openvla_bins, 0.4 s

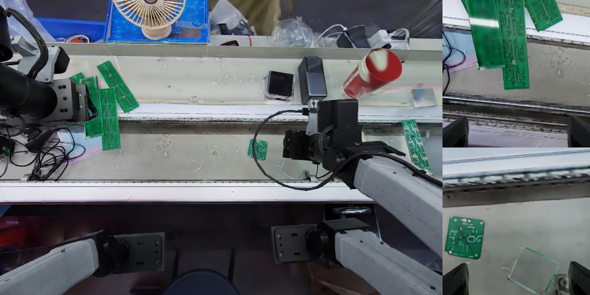R 209 -13 593, -3 -14 99, 100 7 4, 75. L -292 -65 439, -4 9 100, 99 -12 5, 72. Camera 684, 3 -30 -95

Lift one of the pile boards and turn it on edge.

92 130 128 126 129 131 195 128 135 150 117 127 125 185
